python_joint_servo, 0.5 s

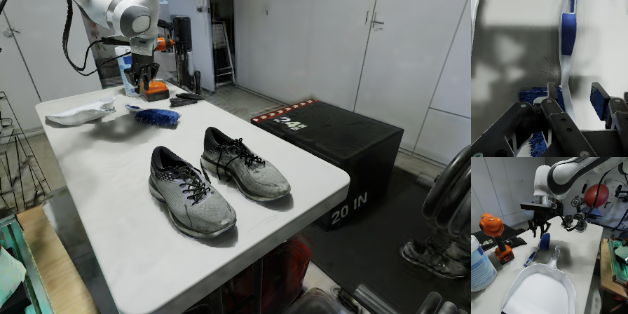R joints 8 27 23 -97 11 127 99, 580 377 112, -7 32 -94, 98 21 0, 40. Camera 145 -606 436, 57 63 -53, 73 -68 -3
arm.servo_j([0.144, 0.470, 0.393, -1.696, 0.185, 2.222, 1.734])
arm.gripper.move(0.040)

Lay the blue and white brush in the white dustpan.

arm.servo_j([0.200, 0.536, 0.364, -1.724, 0.149, 2.344, 1.772])
